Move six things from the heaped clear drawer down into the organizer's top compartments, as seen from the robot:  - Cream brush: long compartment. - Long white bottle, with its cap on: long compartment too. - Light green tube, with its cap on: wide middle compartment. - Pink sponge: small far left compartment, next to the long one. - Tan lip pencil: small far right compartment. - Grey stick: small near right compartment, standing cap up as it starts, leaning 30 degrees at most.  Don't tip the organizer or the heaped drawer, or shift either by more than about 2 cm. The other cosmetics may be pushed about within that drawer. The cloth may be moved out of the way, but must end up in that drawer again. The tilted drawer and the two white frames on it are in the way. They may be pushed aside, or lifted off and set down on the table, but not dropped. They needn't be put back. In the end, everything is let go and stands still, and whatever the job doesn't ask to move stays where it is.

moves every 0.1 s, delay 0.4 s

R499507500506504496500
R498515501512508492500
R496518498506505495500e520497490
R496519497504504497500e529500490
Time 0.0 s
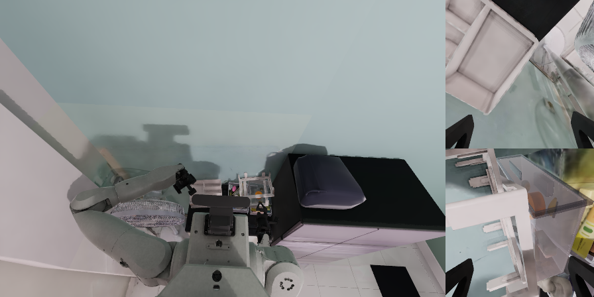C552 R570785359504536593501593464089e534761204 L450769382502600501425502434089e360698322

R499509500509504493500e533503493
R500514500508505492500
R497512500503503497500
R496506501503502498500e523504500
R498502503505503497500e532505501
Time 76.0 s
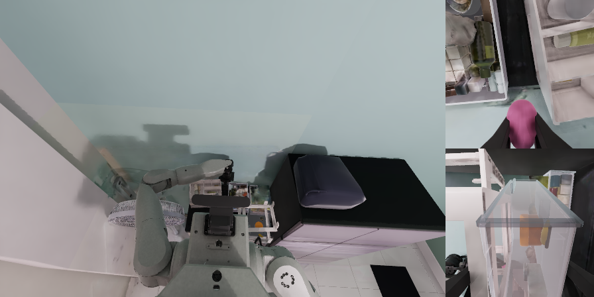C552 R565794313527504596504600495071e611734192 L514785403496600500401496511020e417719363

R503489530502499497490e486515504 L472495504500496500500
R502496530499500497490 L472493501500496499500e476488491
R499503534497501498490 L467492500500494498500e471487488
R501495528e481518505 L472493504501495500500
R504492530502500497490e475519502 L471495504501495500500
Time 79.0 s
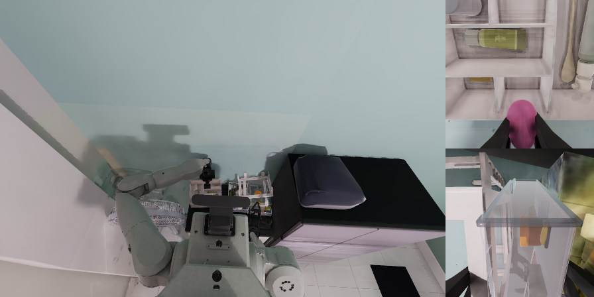C552 R570796368526503596518598492071e579768212 L482786404499600499400499492020e391715350

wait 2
L501517501e503501502
L500547502e508501505
L498556500e509501507
L497534498e506501504
L502504502
L504494506
L503496504
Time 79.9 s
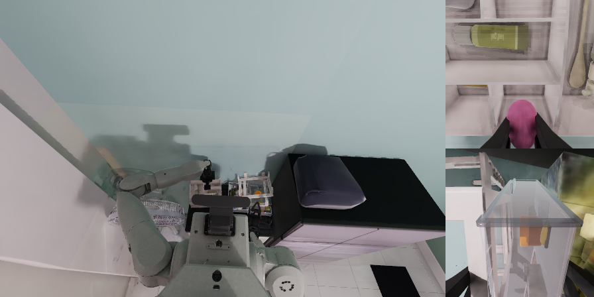C552 R570796368527504596518598491071e578768212 L482796405500600500400500492020e392715351

L502498501
L502498501
L501499501
hold
hold
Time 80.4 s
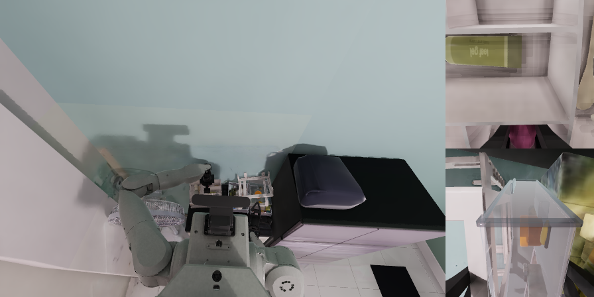C552 R570796368527504596518598491071e578768212 L481802404498600499400498493020e393716352

R500501500499500500520 L501499500500500499514
R500500500499500500520 L500500500500500500511
R500500500500500500519 L499500500500500500506
R500506500
R500506500
R500505500
R500503499
R500503499 L499485500
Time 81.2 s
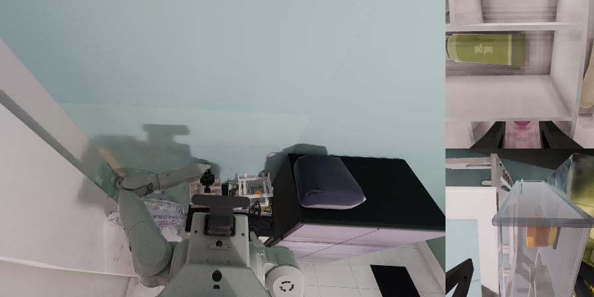C552 R570794368527502596518598493090e578768212 L482801404499600499400499492031e393715352

R500502500 L498470500
L497464503e491498494
R498500490 L493462506502503500500e490499492
R495498482 L491469500500506500500
R495499478 L489481492498506501500
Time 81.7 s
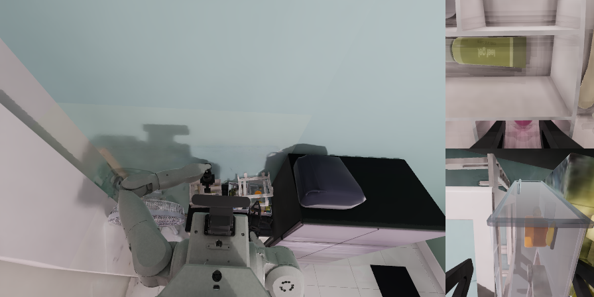C552 R570795368527502596518598492090e578768212 L482799403499600498400499493031e393715352

R494501477 L490483497499506500500
R495499479 L491485501500507500500
R495498482e491490483 L491488501500506501500
R495499484e491491485 L493491500500505501500
R496499487 L495493500500504500500e496500496
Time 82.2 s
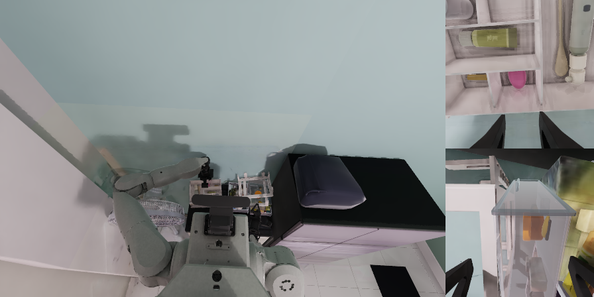C552 R569795364527503596518598492090e578766209 L480783405500600499400500498031e389712350

R497498490 L495495500e496500496
R498498492 L495496500500502500500
R498499492 L495499497499503500500
R498499492 L495498497499503500500
R497499492 L495497498500503500500
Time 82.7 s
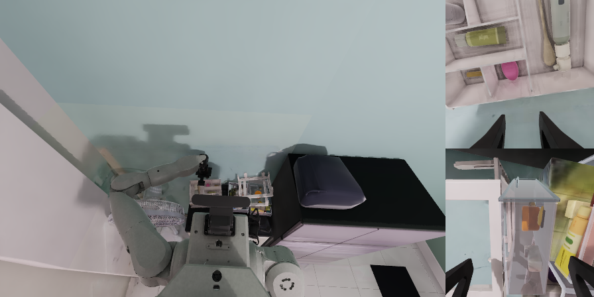C552 R567795356527504596517598491090e575761202 L477777405499600500400499509031e386708349

R498499495 L496498500
R499499497 L498500500
hold
hold
hold
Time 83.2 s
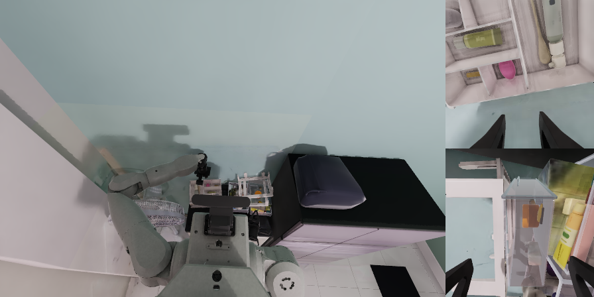C552 R566794352527504596518598491090e575759199 L475775405500600500401500513031e384708348

hold
hold
hold
hold
hold
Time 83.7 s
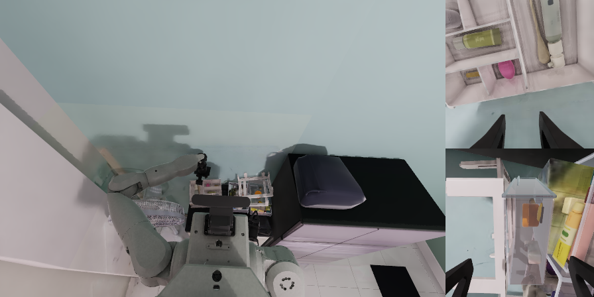C552 R566794352527504596518598492090e575759198 L475775405500600500401500513031e384707348

hold
hold
hold
hold
hold
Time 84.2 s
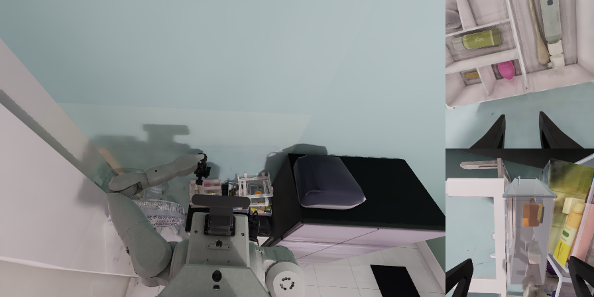C552 R566794351527503596518598492090e575759198 L475775405500600500401500514031e384707348

hold
hold
hold
hold
hold
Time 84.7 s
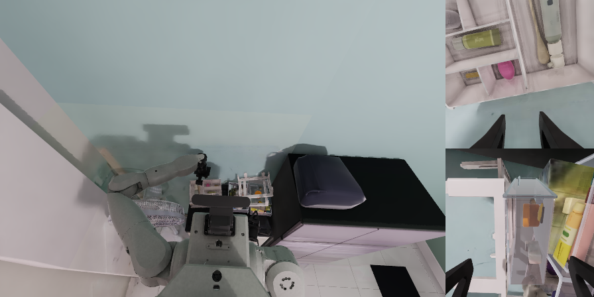C552 R566794351527503596518598492090e575759198 L475775405500600500401500514031e384707348

done
